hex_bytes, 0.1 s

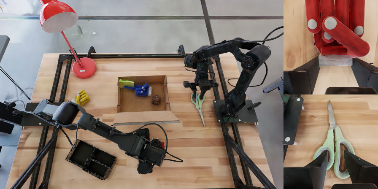R 321 811 346, 2 75 -66, -100 1 -2, 28. L 34 820 63, 25 97 3, 6 1 -100, 49. Camera 834, 1 92 40, 100 -1 0

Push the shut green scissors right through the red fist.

7F17FA811800800800A21800800800800800800EEE
